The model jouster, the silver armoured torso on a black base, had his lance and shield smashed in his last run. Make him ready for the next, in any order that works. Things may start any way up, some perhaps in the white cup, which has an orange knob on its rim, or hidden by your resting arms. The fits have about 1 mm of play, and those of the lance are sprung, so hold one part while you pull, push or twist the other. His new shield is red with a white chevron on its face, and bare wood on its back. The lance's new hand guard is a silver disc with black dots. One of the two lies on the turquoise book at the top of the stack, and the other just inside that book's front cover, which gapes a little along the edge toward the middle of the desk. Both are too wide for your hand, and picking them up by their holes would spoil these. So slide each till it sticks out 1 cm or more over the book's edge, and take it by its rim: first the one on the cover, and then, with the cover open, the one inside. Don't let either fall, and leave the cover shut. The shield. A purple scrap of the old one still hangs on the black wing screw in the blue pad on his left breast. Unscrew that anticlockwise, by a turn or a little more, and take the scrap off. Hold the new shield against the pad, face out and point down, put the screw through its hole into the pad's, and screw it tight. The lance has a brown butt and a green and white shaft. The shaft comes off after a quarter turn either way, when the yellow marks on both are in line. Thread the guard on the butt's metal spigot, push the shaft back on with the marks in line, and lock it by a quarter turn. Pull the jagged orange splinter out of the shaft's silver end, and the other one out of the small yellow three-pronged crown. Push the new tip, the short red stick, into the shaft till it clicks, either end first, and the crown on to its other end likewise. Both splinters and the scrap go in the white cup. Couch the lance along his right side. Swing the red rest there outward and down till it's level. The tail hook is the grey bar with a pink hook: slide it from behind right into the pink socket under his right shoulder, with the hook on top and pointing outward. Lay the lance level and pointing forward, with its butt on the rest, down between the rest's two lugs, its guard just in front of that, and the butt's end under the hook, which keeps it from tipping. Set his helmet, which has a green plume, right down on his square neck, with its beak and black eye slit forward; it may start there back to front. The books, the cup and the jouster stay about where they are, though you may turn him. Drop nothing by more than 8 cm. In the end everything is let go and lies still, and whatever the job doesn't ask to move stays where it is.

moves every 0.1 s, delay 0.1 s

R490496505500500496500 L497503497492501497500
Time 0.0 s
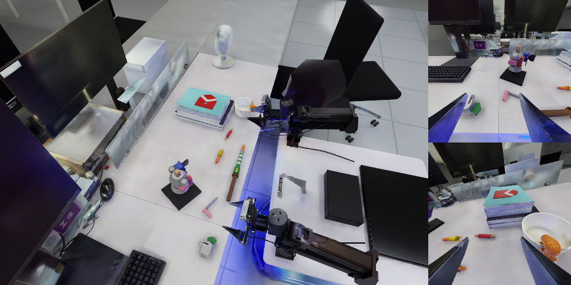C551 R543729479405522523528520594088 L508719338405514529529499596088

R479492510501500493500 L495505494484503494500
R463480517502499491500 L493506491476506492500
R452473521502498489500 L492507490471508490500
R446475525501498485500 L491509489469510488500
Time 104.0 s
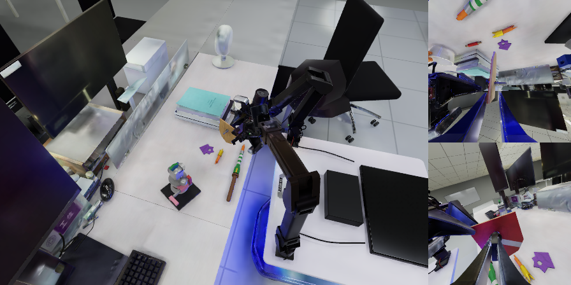C551 R516705437431494428431535564010 L520701425451571550430502428023

hold
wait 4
L506492494
L512485488
L515481484
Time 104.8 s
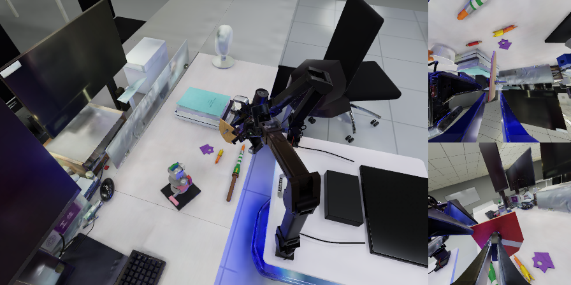C551 R516705437431494428431534564010 L521699424451571551430502429024

L514481484
L510487488
L506492492
L503497496
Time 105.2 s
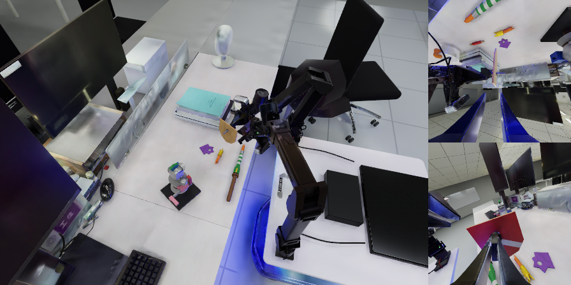C551 R516705437431494428431534564010 L526693419451570551429502429024

L501499498
hold
hold
hold
R492504494505500505491 L495501496505494495500
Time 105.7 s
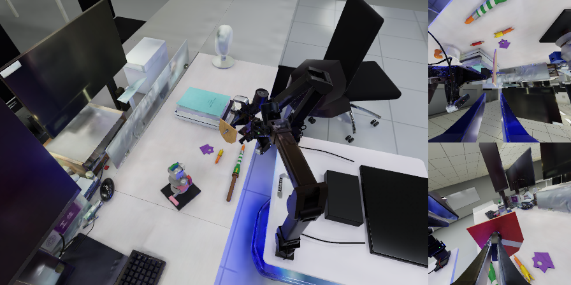C551 R516705437431494428431534564010 L526692419451571551430502429024

R483508489510500511491 L490503493510489491500
R473514483517501518491 L485506491517483485500
R467516480522501523491 L484508492521480482500
R463518478524502526491 L483507492524479480500
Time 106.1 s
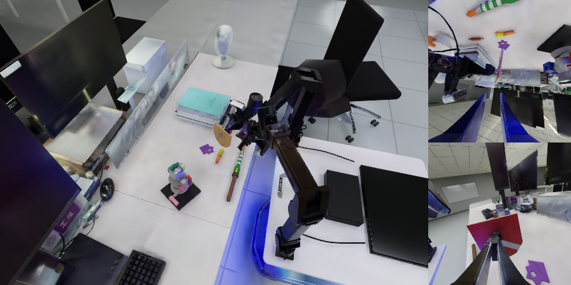C551 R509709432432495427427516567010 L522694416451570552443519420024

R462518478525502527491 L482507492525479480500
R462519477526501527491 L482506492525479480500
R461519477526501527491 L482506493524479479500
R463520477526501526491 L482506493524479479500
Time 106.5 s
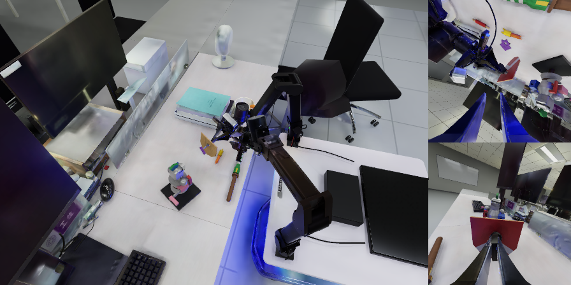C551 R494716423433496426430472565010 L514696411451565557475552419024

R464520477525501525491 L482507492525479479500
R469517480521501521491 L482507492525480479500
R474516484518501517491 L481506492526480479500
R479511485513500511491 L481506492526480479493
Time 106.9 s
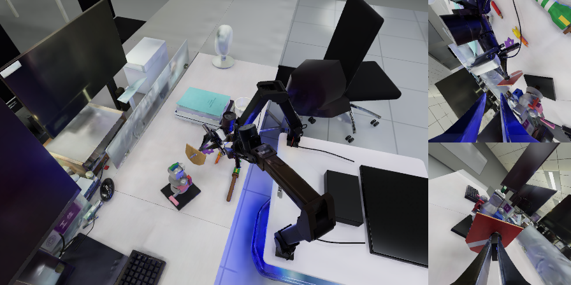C551 R481722415433497426444436552010 L507700406449561561512575435024

R481508484509500507491 L481506492527481479493
R488505487504500503491 L481506492527482479484
R493504491 L481505492528482479488
R497502497 L481505491528482479487
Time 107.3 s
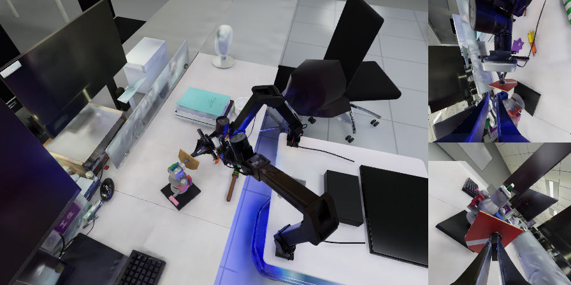C551 R475724410433498425451426546010 L500702402447555565541583463012

R499502499 L481505491528483480494
R500503499 L480505491528483480500
R500503500 L480504491529484480500
R500503500 L479505491529485480500
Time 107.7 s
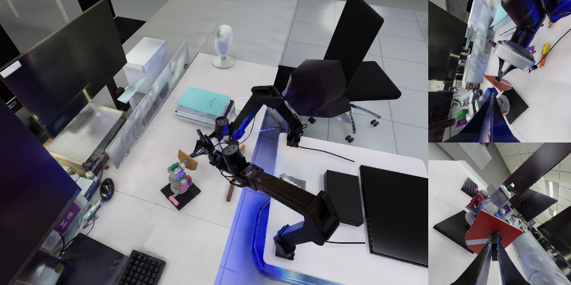C551 R474724409433498426451426546010 L491705396443546568568573508000

R501503499 L479507491529485479500
R501503499 L479507491530486480500
R501502500 L479506490530487480500
R501502500 L479506490530488481500
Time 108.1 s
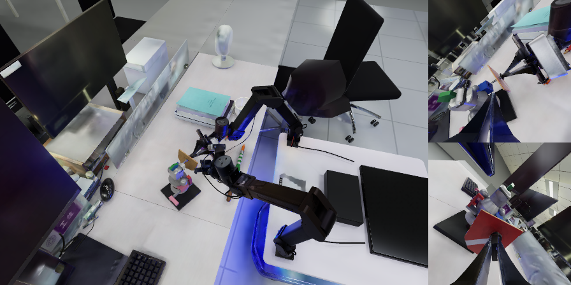C551 R474724409433498426451426546010 L482709391438537569577545545000

R501502499 L479505491529489482500
R501502499 L483504493525491485500
R501503500 L486503494521493487500
R501502499 L492501497515496491500
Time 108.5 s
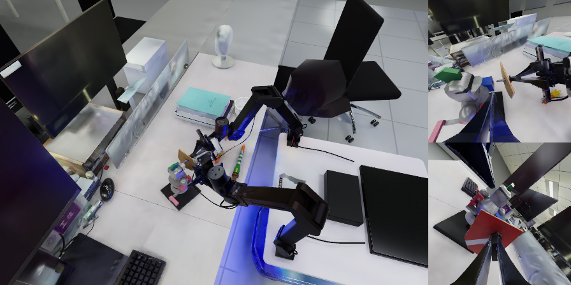C551 R474724409433498426451426546010 L474712386433528569574511567000

R501502499 L495501498510498494500
R501502500 L498501501505500498500
R501502500
R501503499 L501501501
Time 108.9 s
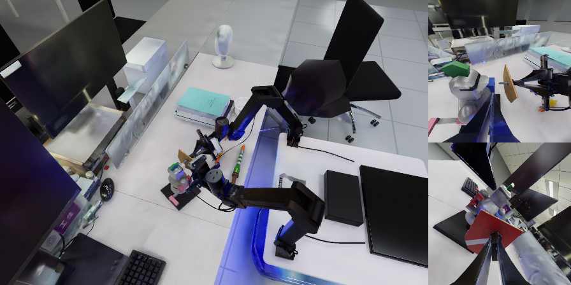C551 R474724409433498426451426546010 L472712385432525569571499570000

R501503499
R501502500 L501501501
R501502500
R501503499
R501503499 L501500502
R501502500 L501500502
R501502500
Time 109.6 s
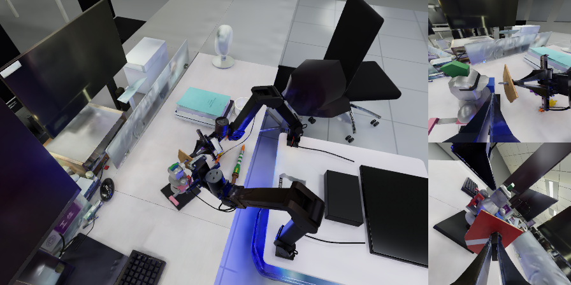C551 R474724409433498426451426546010 L472712385432525569571499570000

R501502499
R501503499
R501503500
R501502500
R501502499
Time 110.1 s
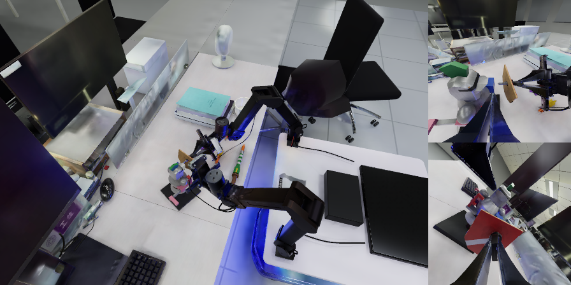C551 R474724409433498426451426546010 L472712386433524570572499570000

R501502499
R501502500
R501502500
R501503499
R501502500
R501502499
R501502499
R501502500
R501503500
R501502500
R500502497
R500503495499501500491
R500503495
R501502497
R497499496
R493499493
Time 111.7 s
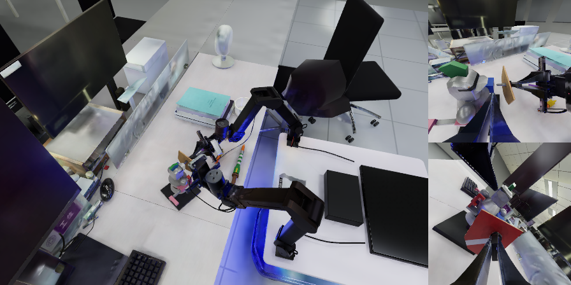C551 R473725408432497426452426547010 L472712386433524570572499569000

R492500491
R492503491
R494503493
R496502495
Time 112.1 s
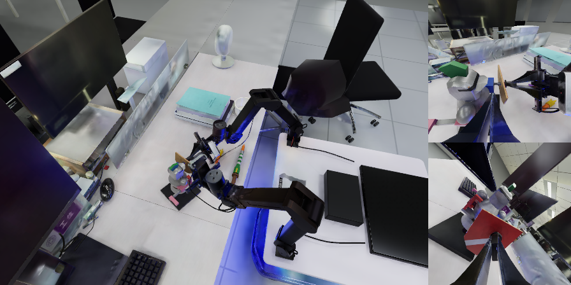C551 R470724405432496426453426547010 L472712386433524570572499569000

R498504496515500513491
R499505496530501528491
R499506496540501537491
R500506496542501540491
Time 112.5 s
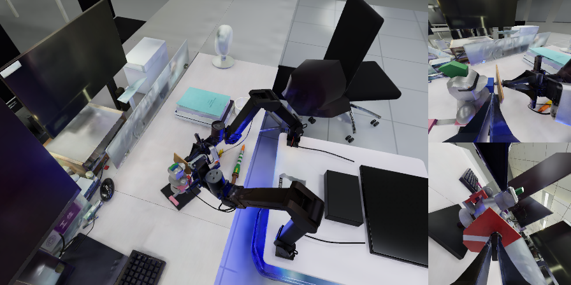C551 R469725403432498426470409529010 L472712386433524570572499569000

R500506497543501540491
R500505498543501541491
R499505499543501540491
R499505500543501540491
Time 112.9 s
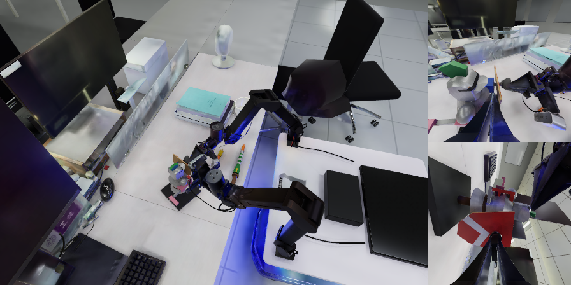C551 R469727402432502427520404478010 L472712386433524570572499569000

R498504501543502540491
R497504502543502541491
R497503502543502541491
R497503503543502541491
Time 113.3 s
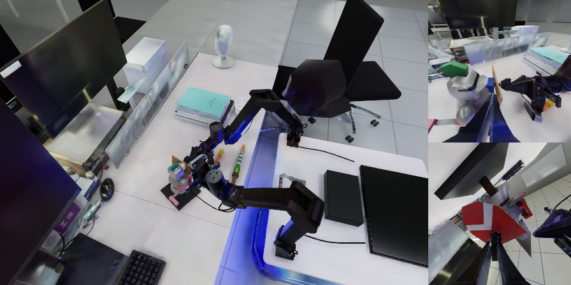C551 R469728402429504429559449438010 L472712386433524570572499569000

R497501500528502526491
R496500498513501511491
R497500498504501502491
hold
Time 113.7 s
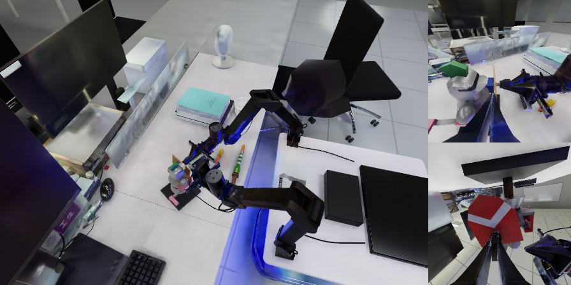C551 R468729402428505431568487428010 L472712386433524570572499569000

R500500499485500485491
R500500498470499469491
R500500498475499475491
R501500499488499487491
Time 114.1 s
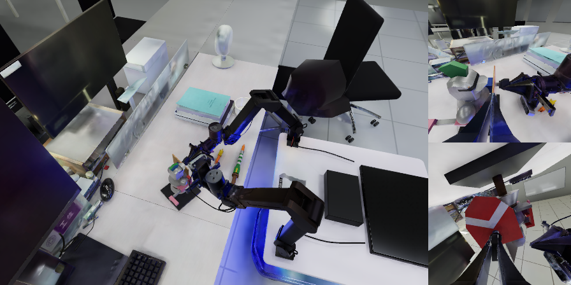C551 R468728401428505431564466431010 L472712386433524570572499569000

R501500500497500496491
hold
hold
R501500500484499484491
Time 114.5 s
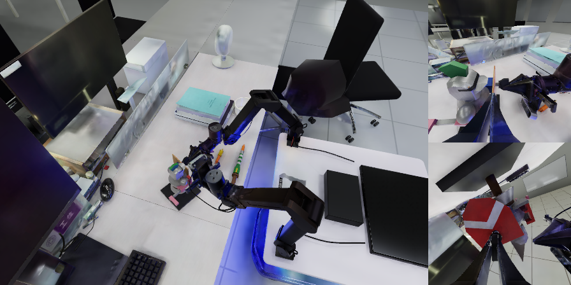C551 R468728401429505430560453435010 L472712386433524570572499569000

R501499499469499469491
R502498498459498459491
R502498497456498457491
R501497497455498457491
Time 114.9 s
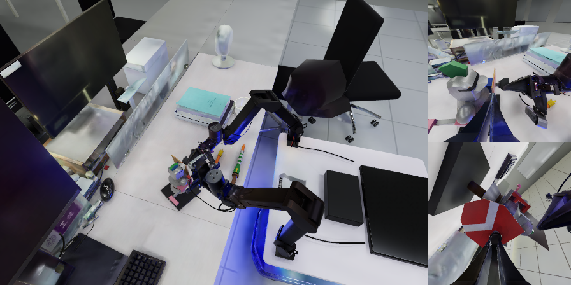C551 R468727400431505428536416460010 L472712386433524570572499569000

R501497498456498457491
R500497499456497456491
R500497499455497456491
R500497499455497457491
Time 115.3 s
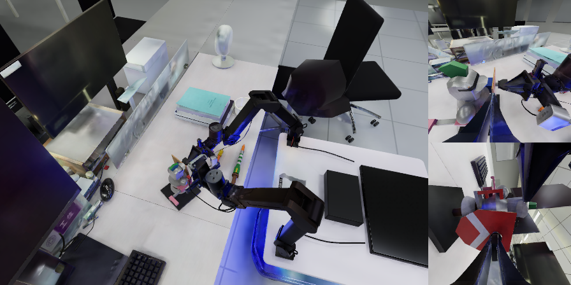C551 R467726400432501427492400505010 L472712386433524570572499569000

R500498500456497457491
R500498500456497456491
R500498500455497456491
R500499500455497456491
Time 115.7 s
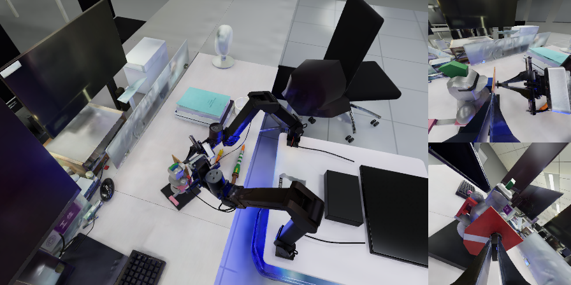C551 R466724401431496427443441557010 L472712386433524570572499569000

R500499500455497457491
R500500501455497457491
R499501501455497457491
R499501501455497457491
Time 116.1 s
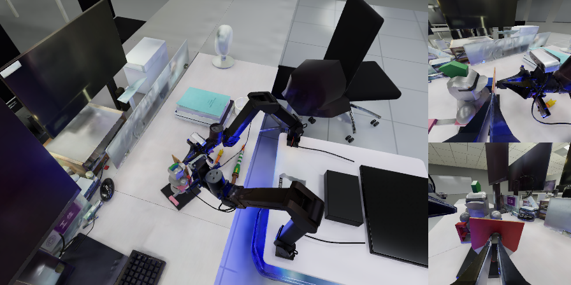C551 R465725402429494430430514570010 L472712386433524570572499569000

R500502500455496457491
R500502500455497457491
R500503500456497457491
R500503500456497457491
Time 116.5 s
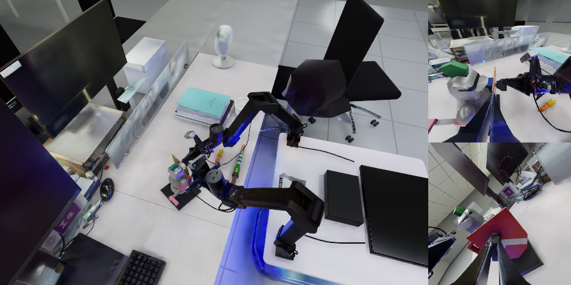C551 R464726403426494433455579543010 L472712386433524570572499569000

R500503499456497457491
R501504498456497456491
R501504499456497457491
R501504499456497456491
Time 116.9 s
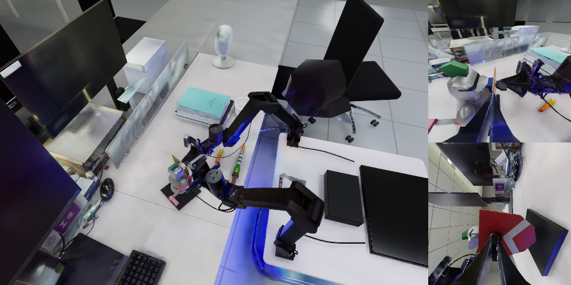C551 R464728402424497435504599491010 L472712386433524570572499569000

R502503498456497456491
R503503497456497456491
R503503496456497456491
R503502496456497457491
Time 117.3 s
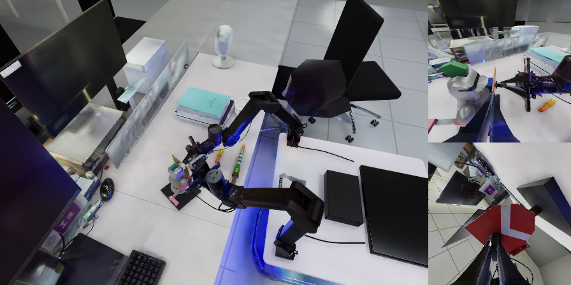C551 R464729401424502435550565443010 L472712386433524570572499569000

R503502496456497456491
R503501497472498471491
R502500498487498486491
R502500499497499496491
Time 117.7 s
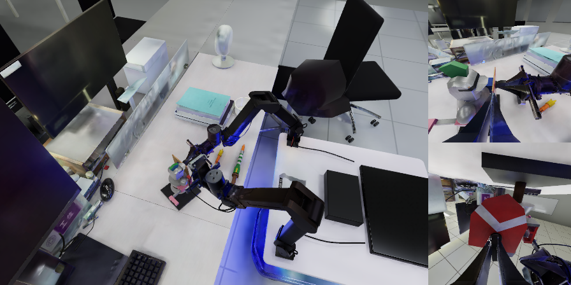C551 R465729400426504433567511427010 L472712386433524570572499569000

R502500499
hold
hold
hold
hold
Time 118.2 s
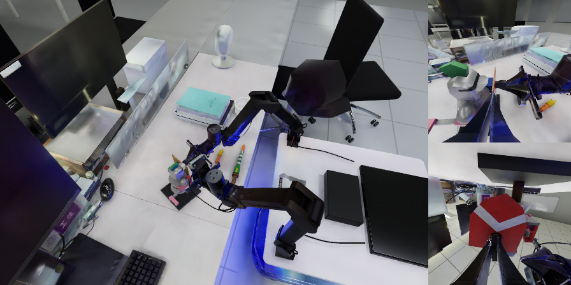C551 R465729400426505433567509427010 L472712386433524570572499569000

hold
hold
hold
R501501499500499500540 L495502505
R501500499500499500540 L490503510
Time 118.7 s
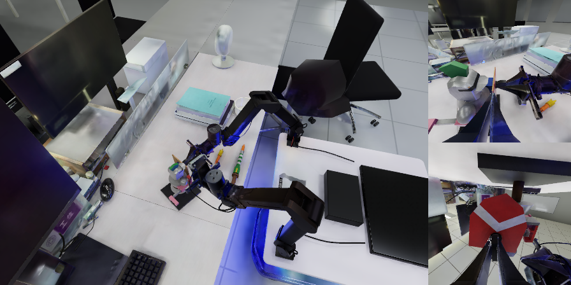C551 R465729400426505433568508427013 L472712386433525570572499569000

R500496500498499503540 L488502511500499500500
R498492501496500505524 L489499510
R498492501496501505511 L492500506
R498499501498501502500 L495502503
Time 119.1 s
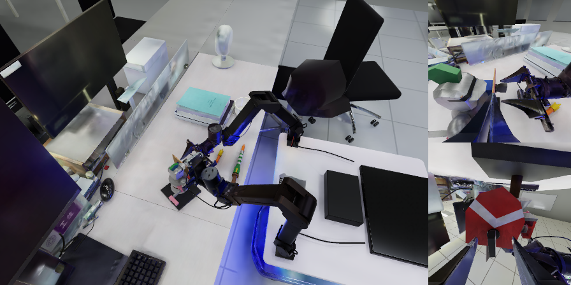C551 R466727399428501431569509428059 L468714389433526570572498570000

R498501501515502516500 L497504501
R497503501532503532500 L499504499
R497503501542503542500 L500505499
R497503502545503544500 L500505499
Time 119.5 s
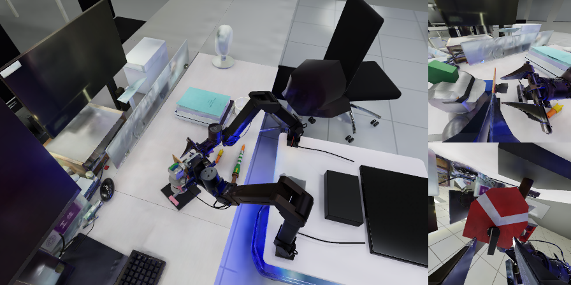C551 R466727399428499430564539434061 L468716390433525570572498570000

R497501501546503545500 L499503499
R497501502546503546500
R497501501546503546500
R497501501546503546500
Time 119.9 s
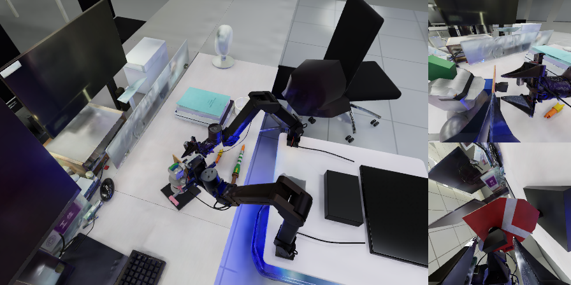C551 R466727400429498430525592472061 L468717390433525570572498570000

R497501501546503546500
R497500501546503546500
R497500501546503546500
R497500501546503546500
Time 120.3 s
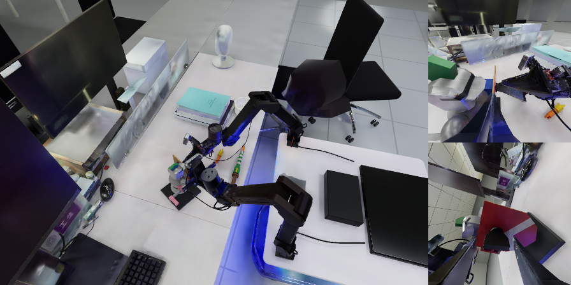C551 R465727400430498429471592526061 L468717389432525569571499570000

R497500502546503546500
R497500501546503546500
R497499501546503546500
R497499501546503545500
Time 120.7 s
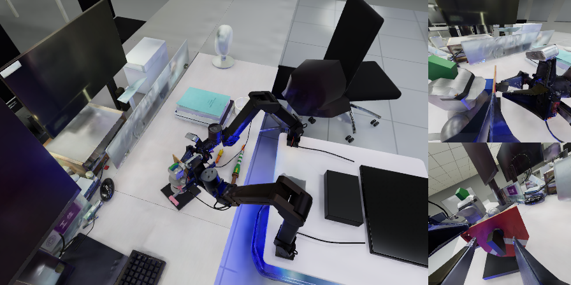C551 R465727400430499428433538564061 L468717389432525569571499570000

R497499502530503530474
R497499502514502514474
R497499502504502504484
R498499502
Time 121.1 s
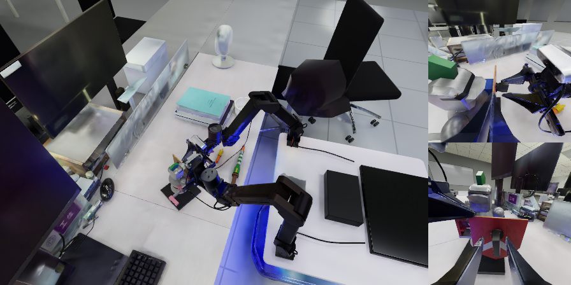C551 R465726401430500428428493569037 L468717389432525569571499570000

R498499501
R497500502
R497500502
R497500502500502501484
